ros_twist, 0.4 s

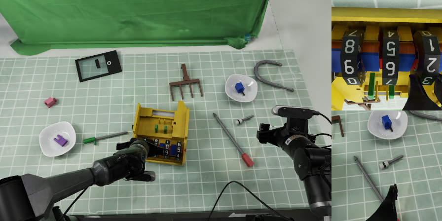R 261 -325 202, 63 -8 -77, -8 -100 3, 77. L 251 71 77, 48 -6 -88, 11 99 -1, 23. Camera -1 -1 860, 44 0 -90, 0 -100 0

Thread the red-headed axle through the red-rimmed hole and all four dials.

right_twist: {linear: {x: 0.000, y: 0.000, z: 0.000}, angular: {x: 0.00, y: 0.00, z: 0.00}}
right_gripper: {position: 0.077}
left_twist: {linear: {x: -0.034, y: 0.004, z: 0.062}, angular: {x: 0.00, y: 0.00, z: 0.00}}
left_gripper: {position: 0.023}
